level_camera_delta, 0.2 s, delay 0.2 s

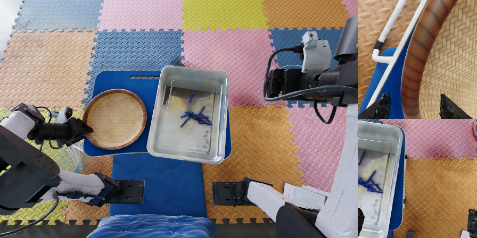R 272 418 228, -2 89 46, 100 2 0, 94. L -361 703 176, 35 92 19, 80 -40 45, 47. Camera 736, 0 95 32, 100 0 0

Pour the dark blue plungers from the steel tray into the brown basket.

R500500500 L511502502504500492500
